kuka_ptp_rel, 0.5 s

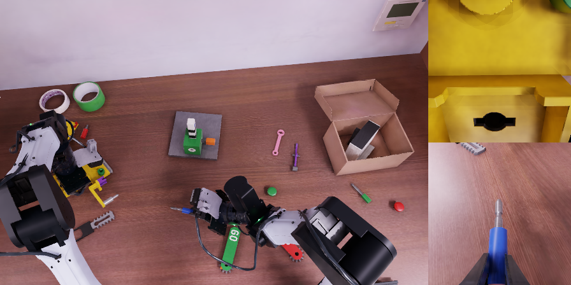R joints 36 99 29 34 -31 -20, 251 47 56, 25 83 -51, 96 -29 -1, 13. L joints 15 129 98 -63 -12 70, 383 398 28, -12 17 -98, -81 -59 0, 81. Camera -1 1 919, 47 -3 -88, -9 -100 -2

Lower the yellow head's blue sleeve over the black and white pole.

R: GRIP(0.0)
L: PTP_REL {A1 -0.01, A2 -0.06, A3 -0.29, A4 0.23, A5 0.01, A6 0.46}
L: GRIP(78.4)
